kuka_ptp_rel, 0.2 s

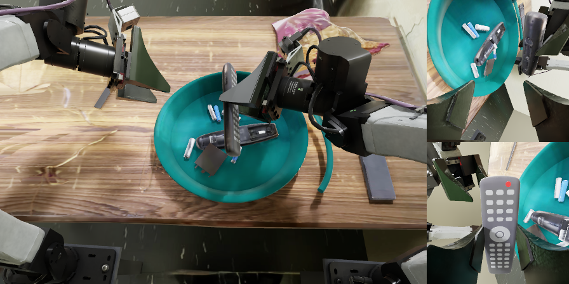R joints 27 93 43 30 -38 60, 307 -11 165, 38 89 -27, 18 -35 -92, 48. L joints -4 99 70 -38 57 -7, 324 140 165, 15 -85 -50, -26 -52 81, 82. Camera 7 -1 599, 43 5 -90, 5 -100 -2

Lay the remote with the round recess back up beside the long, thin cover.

R: PTP_REL {A1 -1.01, A2 5.40, A3 -3.72, A4 16.71, A5 -1.35, A6 11.03}
R: GRIP(3.3)
L: PTP_REL {A1 -2.34, A2 -1.81, A3 -6.79, A4 13.01, A5 4.01, A6 -9.89}
L: GRIP(82.5)
